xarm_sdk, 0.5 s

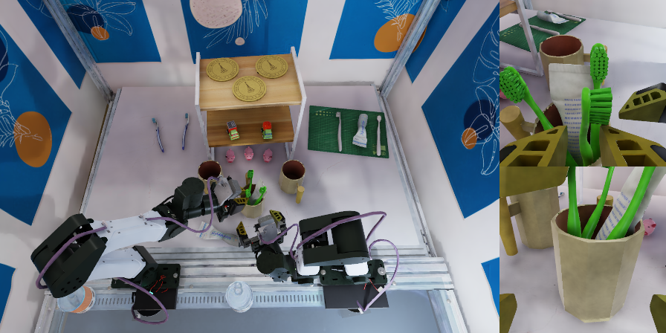R 151 -26 71, 92 36 -16, 36 -93 0, 93. L 200 16 147, 35 -88 -33, -93 -37 0, 20. Camera -164 -7 960, 50 0 -87, -2 -100 -1
right.set_servo_cartesian([150.5, -25.8, 70.7, 179.6, -80.9, 21.5])
right.set_gripper_position(848)
left.set_servo_cartesian([200.1, 15.5, 146.8, 179.3, -70.8, -67.4])
left.set_gripper_position(182)

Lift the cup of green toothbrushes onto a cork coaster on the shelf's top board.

right.set_servo_cartesian([150.5, -25.9, 70.4, 179.0, -80.8, 22.1])
right.set_gripper_position(850)
left.set_servo_cartesian([214.1, 90.6, 175.1, 182.8, -71.3, -59.9])
left.set_gripper_position(194)
